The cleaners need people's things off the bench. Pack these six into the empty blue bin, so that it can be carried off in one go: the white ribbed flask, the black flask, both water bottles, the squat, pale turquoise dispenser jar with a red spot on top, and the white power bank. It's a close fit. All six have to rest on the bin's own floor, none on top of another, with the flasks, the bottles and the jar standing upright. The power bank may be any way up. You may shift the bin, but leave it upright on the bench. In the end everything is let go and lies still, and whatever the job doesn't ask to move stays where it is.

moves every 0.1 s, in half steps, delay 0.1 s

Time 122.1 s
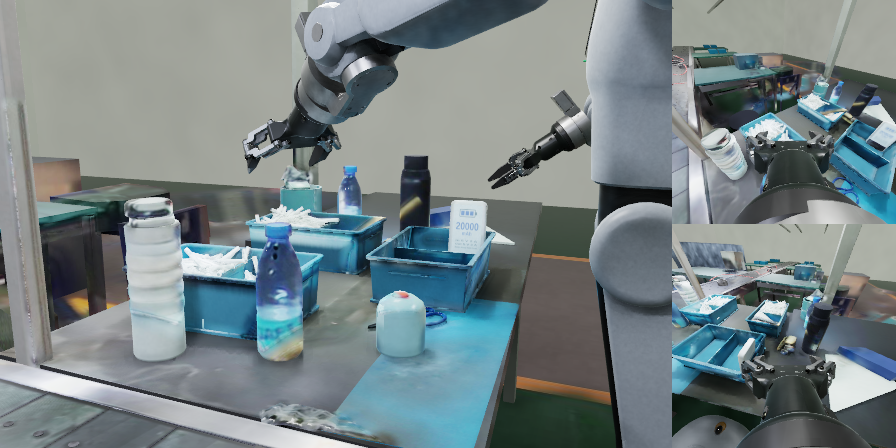C511 R581545588421559517519498598102e713504520 L478522474468557576589490544097e558459349

L445504447493486498500
L445504449495486498500
L445504449495488498500
L445504447493488498500
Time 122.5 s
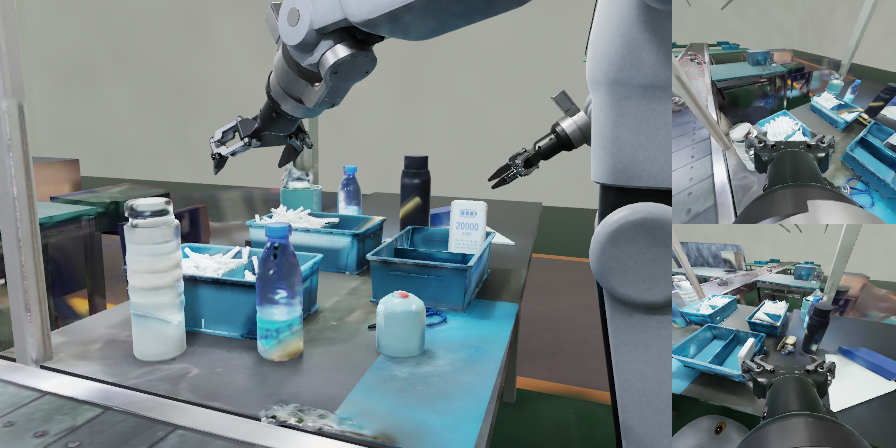C511 R581545588421559517519498598102e713504520 L467522465463560571585491552098e558459349

L443504447493486498500
L445504449492486497500
L468504468495492498500
L469502471497494499500
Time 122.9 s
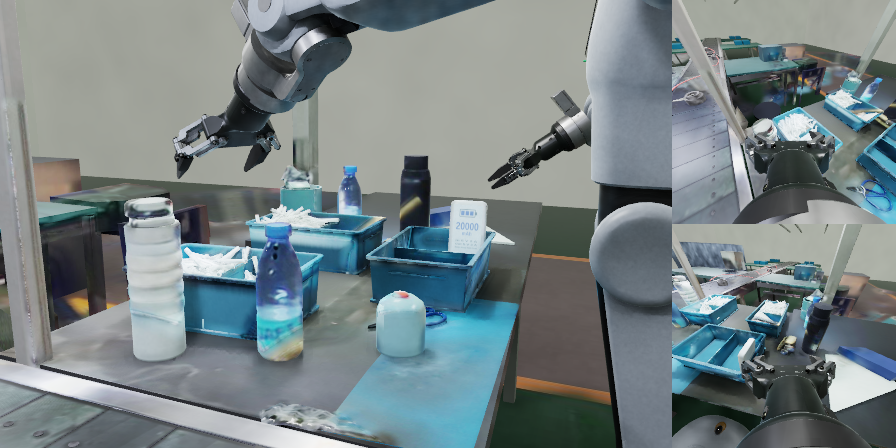C511 R581545588421559517519498598102e713504520 L457522456458563565581493559098e557458350

L470506469497494497500
L467506466495492498500
L481504479497494499500
L484504482497496499500
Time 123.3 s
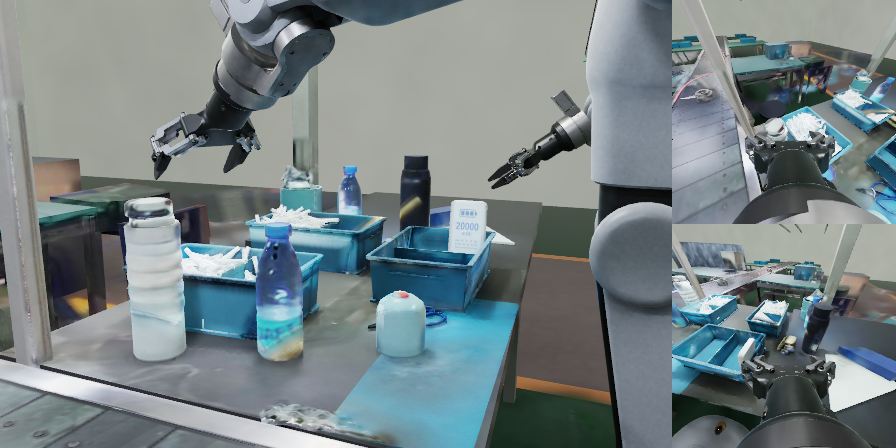C511 R581545588421559517519498598102e713504520 L451522451455564562578494562098e555457350

L484504482497496497500
L484504481497496497500
L487504484
L490506487499496498505
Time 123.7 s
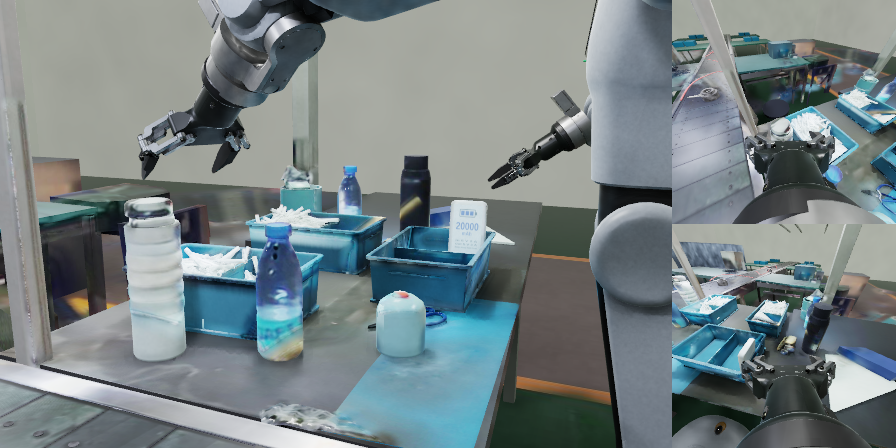C511 R581545588421559517519498598102e713504520 L448522448454565561577494564098e554456351

L493506488
L496506489
L494506490497498499500
L494506490
